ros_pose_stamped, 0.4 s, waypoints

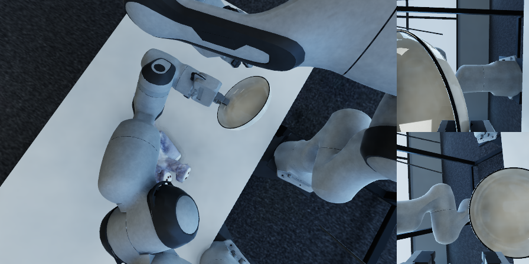R 348 -224 432, -84 -5 -55, 55 -2 -84, 37. L 339 -198 197, -98 -16 -7, 7 1 -100, 8. Camera 283 14 918, 8 -12 -99, -78 -63 1
right_pose: {position: {x: 0.3485, y: -0.2238, z: 0.4321}, orientation: {x: -0.620, y: -0.624, z: 0.355, w: 0.316}}
right_gripper: {position: 0.0372}
left_pose: {position: {x: 0.3386, y: -0.1977, z: 0.1970}, orientation: {x: -0.476, y: -0.556, z: 0.520, w: 0.440}}
left_gripper: {position: 0.0075}

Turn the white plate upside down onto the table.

right_pose: {position: {x: 0.3394, y: -0.1824, z: 0.4317}, orientation: {x: -0.544, y: -0.657, z: 0.402, w: 0.333}}
right_gripper: {position: 0.0312}
left_pose: {position: {x: 0.3260, y: -0.1865, z: 0.2421}, orientation: {x: -0.392, y: -0.471, z: 0.607, w: 0.506}}
left_gripper: {position: 0.0000}
